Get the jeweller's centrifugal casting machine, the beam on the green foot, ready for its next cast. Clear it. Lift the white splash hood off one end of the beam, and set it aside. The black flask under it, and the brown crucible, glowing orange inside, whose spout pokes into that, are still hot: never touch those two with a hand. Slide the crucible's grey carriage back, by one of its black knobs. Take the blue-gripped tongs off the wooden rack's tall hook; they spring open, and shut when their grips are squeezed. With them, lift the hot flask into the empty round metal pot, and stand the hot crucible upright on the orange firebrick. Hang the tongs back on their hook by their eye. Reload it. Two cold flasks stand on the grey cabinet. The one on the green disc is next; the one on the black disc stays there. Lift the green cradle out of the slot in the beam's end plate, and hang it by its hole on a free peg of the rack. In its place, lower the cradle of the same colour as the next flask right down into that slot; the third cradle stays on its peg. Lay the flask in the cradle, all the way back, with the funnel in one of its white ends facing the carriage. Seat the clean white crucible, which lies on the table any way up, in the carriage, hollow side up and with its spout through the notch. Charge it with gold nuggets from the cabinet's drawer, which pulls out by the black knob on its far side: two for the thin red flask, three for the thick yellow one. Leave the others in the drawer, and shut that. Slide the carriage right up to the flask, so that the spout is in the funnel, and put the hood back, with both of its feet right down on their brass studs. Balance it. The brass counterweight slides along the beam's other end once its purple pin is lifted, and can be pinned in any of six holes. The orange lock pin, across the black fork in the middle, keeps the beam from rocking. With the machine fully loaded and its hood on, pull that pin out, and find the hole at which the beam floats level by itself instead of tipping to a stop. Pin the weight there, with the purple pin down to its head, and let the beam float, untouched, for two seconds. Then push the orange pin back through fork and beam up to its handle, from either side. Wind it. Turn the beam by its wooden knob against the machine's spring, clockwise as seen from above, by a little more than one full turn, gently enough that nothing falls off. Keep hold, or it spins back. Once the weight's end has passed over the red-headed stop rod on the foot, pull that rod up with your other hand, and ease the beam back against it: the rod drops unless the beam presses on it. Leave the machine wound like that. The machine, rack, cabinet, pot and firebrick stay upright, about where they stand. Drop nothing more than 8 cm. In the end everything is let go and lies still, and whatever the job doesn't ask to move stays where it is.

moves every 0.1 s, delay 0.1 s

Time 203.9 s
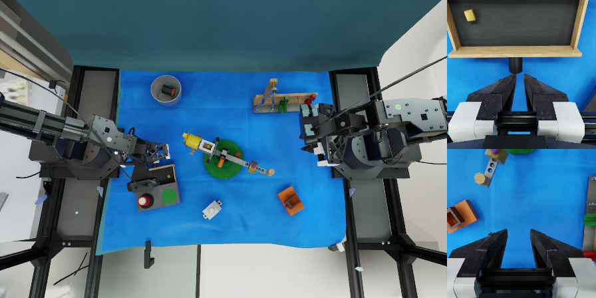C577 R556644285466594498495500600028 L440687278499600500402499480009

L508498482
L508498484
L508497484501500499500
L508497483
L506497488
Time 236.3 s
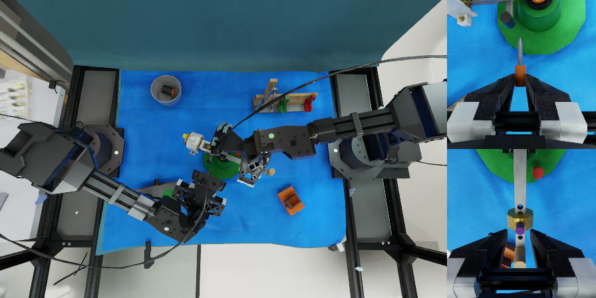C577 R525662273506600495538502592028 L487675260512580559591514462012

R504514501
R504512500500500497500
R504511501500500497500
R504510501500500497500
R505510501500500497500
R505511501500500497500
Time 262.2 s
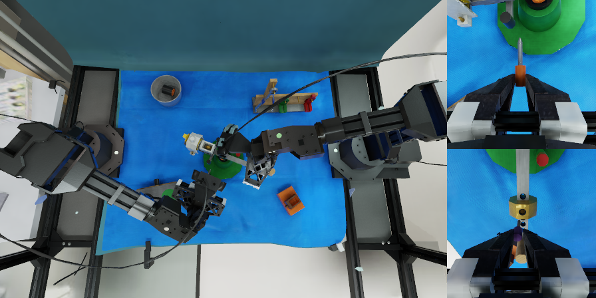C577 R528662271505599491539506592011 L487675260512580559591514462012

hold
R504501499
R508501498
R507506498502500503491
R505512499503500504491
R504512498502500502491
R504511497502500502491
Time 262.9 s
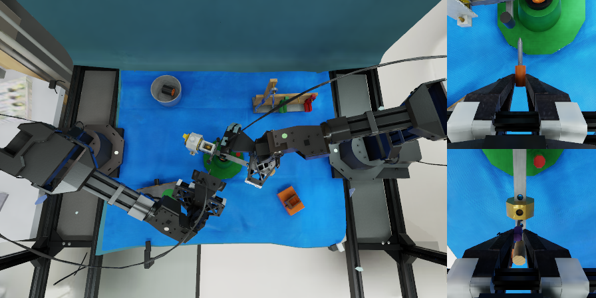C577 R529663271499600493539507592011 L487675260512580559591514462012

R504512497502500502491
R503513497502500503491
R503511497
R504507496
R505505496
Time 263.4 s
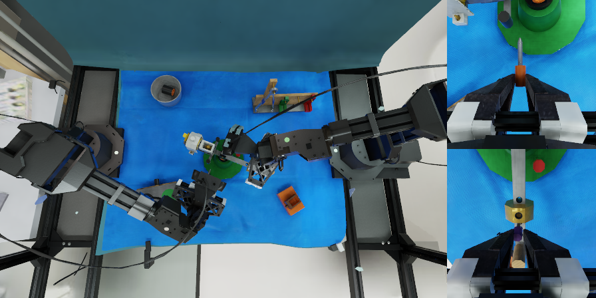C577 R528666272495600495539507592011 L487675260512580559591514462012

R504504496
R504504496
R504507497
R503508497
R502508498
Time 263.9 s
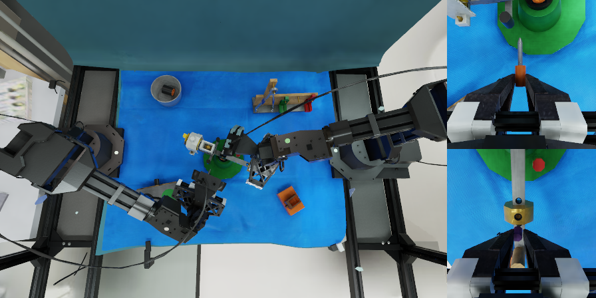C577 R529667271495600495539506592011 L487675260512580559591514462012

R502509498
R502507498
R501506498
R502506498
R502505498
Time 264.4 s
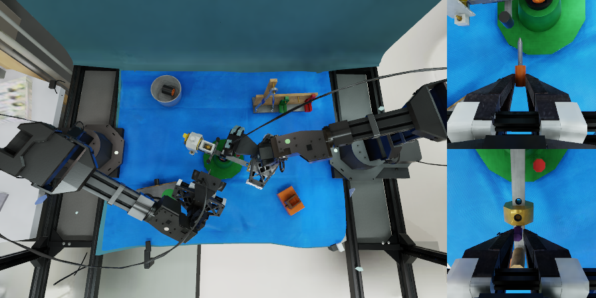C577 R529668271494600495539506592011 L487675260512580559591514462012

R502505497
R502505498
R502503498
R502503498
R502502499
R501501499
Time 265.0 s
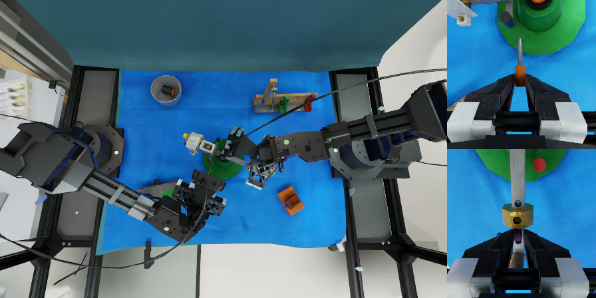C577 R529669271495600495539506592011 L487675260512580559591514462012

R501501499
R501501499
hold
R500496499499500497491
R499491499498500495491
R499487499497500494491
R498485499496499495491
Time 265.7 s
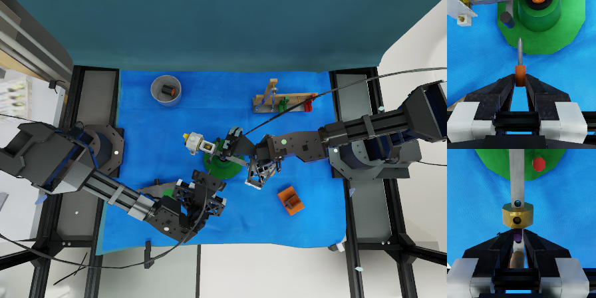C577 R529668271499600495540505592011 L487675260512580559591514462012

R496483499496499495491
R496482499497500495491
R497486498498500497491
R497491500
R496494501
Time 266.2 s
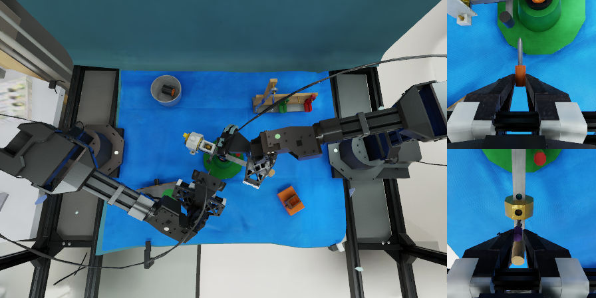C577 R529663271507599491540505592011 L487675260512580559591514462012

R495495502
R494495503
R494495503
R495495503
R497497504
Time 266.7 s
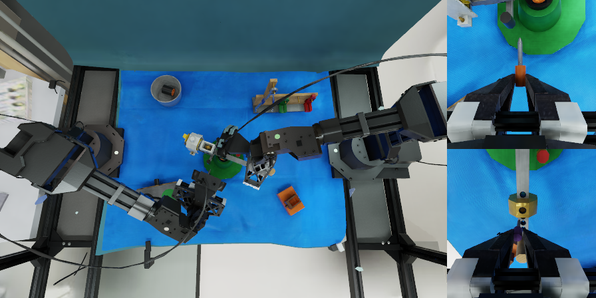C577 R529663270507599491540506592011 L487675260512580559591514462012

R498498503
R499499502
R499499502
R503499502
R508499501500500502491
R508505500502500504491
R505509500502500505491
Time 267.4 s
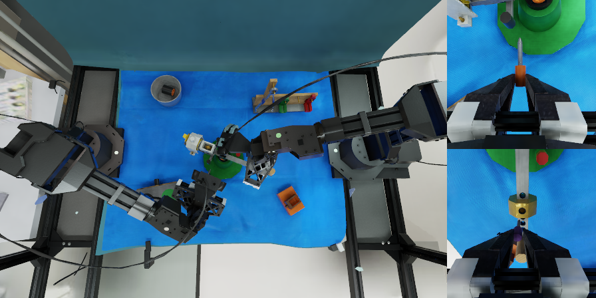C577 R529663271504600491539506592011 L487675260512580559591514462012

R503508499502500504491
R504508498502500503491
R504508497502500503491
R504509497502499504491
R503506497501500503491
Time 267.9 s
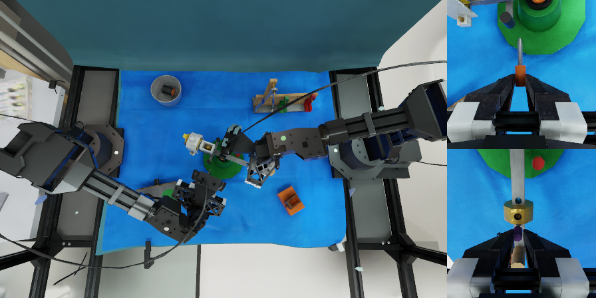C577 R529666272498600494539506592011 L487675260512580559591514462012

R503503497
R503502497
R503501497
R504501497
R503502497
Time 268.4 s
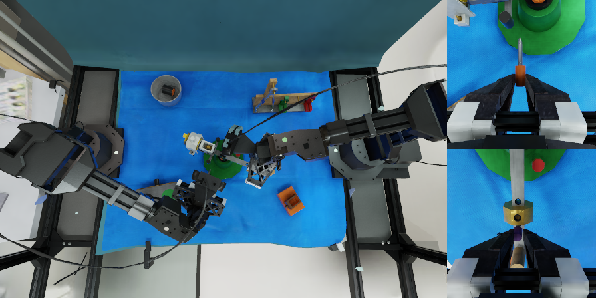C577 R529667272497600495539506592011 L487675260512580559591514462012

R502504497
R502505498
R502506498
R502505498
R502504498
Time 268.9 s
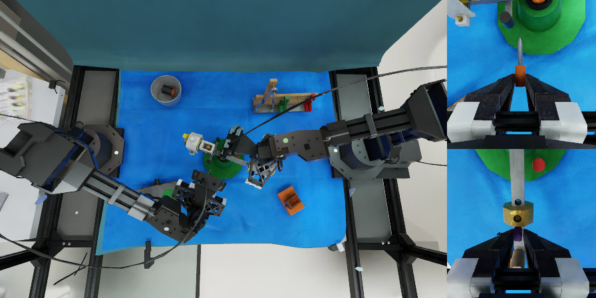C577 R529668272496600495539506592011 L487675260512580559591514462012

R502503498
R502503498
R502504498
R502503498
R502503499
R502503498
R501502498
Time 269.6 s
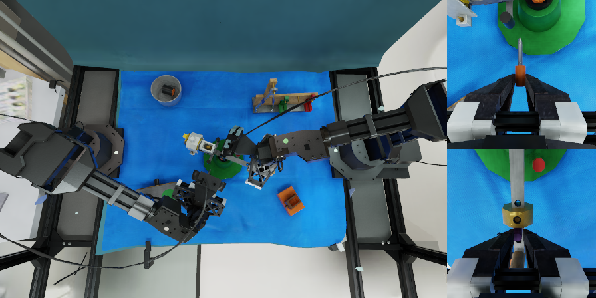C577 R529668272496600495539506592011 L487675260512580559591514462012

R501501498
R502501498
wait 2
R500496499499499498491
R499492499498499496491
R498487499497500494491
R497484499497500494491
